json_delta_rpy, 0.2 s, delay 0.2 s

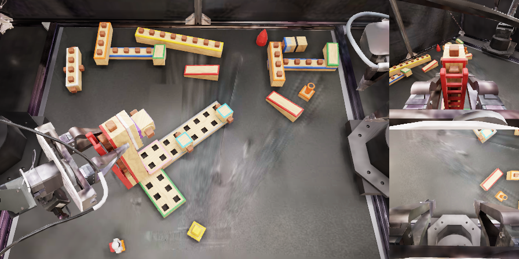R -3 -278 291, -1 32 -95, 100 1 0, 54. L -54 134 242, 60 -74 -30, -78 -63 1, 31. Camera -254 2 729, 41 0 -91, 1 -100 0

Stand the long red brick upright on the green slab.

{"right": {"grip": 0.78}, "left": {"position": {"x": -0.7, "y": -0.4, "z": -0.1}, "grip": 0.00}}
